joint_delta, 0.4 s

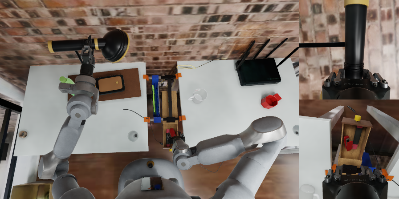R joints 10 46 -98 135 -70 -16 -76, 310 -144 51, 50 2 -87, -9 100 -3, 50. L joints 39 -50 -16 -119 -117 -24 -49, 656 236 484, 100 -4 -4, 4 -11 99, 43. Camera 168 5 1148, 31 -1 -95, -4 -100 0

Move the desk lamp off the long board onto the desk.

R500500500500500500500501 L422560439421481468342457
